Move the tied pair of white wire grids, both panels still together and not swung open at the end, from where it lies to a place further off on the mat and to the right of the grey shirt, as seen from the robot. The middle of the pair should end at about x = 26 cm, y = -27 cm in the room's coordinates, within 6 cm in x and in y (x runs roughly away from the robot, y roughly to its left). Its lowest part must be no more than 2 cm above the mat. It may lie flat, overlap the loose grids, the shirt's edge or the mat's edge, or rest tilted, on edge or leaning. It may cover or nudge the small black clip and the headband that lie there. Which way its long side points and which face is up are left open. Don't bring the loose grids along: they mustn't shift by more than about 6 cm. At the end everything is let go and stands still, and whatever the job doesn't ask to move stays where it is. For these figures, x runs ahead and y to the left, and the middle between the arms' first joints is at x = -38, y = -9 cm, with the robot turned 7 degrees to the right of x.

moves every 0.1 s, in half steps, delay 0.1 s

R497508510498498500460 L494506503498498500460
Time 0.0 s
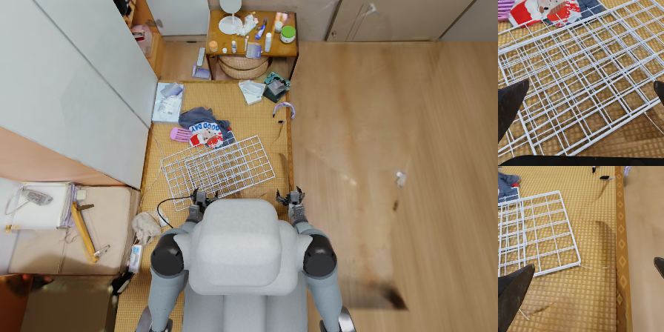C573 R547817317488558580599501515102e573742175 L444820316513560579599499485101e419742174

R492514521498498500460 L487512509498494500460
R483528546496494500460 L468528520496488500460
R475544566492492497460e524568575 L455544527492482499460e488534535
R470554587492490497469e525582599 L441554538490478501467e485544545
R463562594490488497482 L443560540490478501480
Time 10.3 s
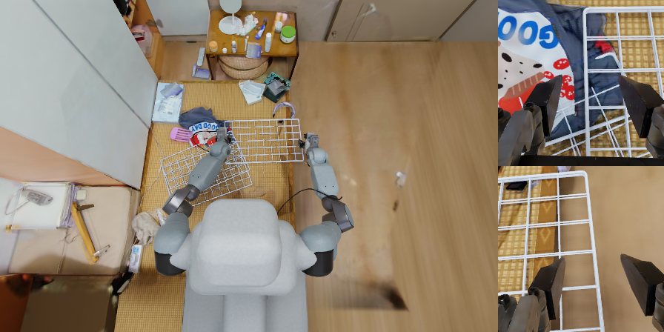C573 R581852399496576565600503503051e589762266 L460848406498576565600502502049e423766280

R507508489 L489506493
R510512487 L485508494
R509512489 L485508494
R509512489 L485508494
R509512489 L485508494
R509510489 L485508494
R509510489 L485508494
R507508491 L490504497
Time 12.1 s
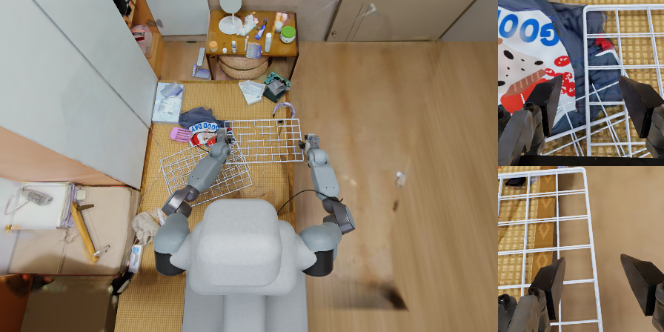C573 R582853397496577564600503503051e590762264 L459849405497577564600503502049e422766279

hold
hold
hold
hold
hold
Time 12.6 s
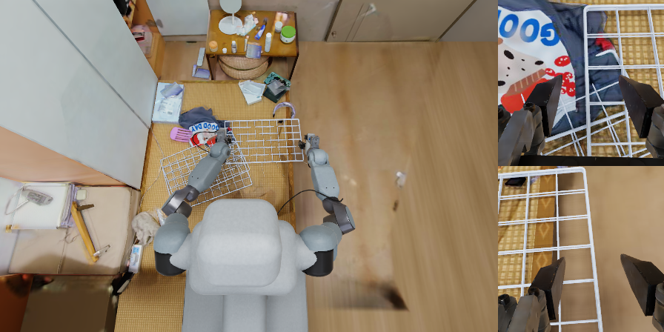C573 R582853397496577564600503503051e590762264 L459849405497577564600503502049e422766279

hold
hold
hold
hold
hold
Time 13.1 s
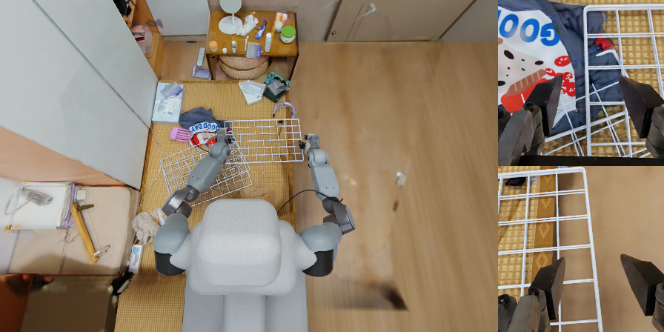C573 R582853397496577564600503503051e590762264 L459849405497577564600503502049e422766279

done
